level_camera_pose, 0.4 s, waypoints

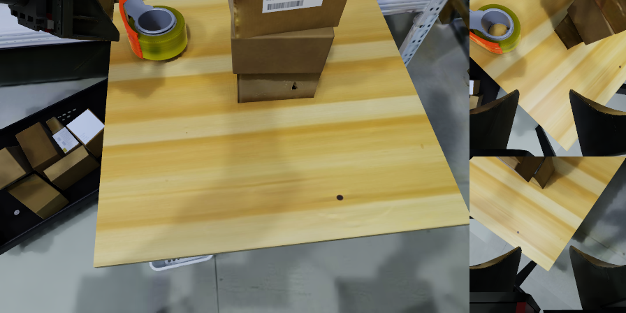R 307 255 284, -54 70 46, 76 17 63, 73. L -198 317 358, 59 64 50, 77 -27 -57, 73. Camera 528, -2 90 44, 100 3 0
R577564321446570546576517563073 L451579340559564550577473443073

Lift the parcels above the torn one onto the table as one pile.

R570565330426555540554511584073 L466586344579547538556467424073
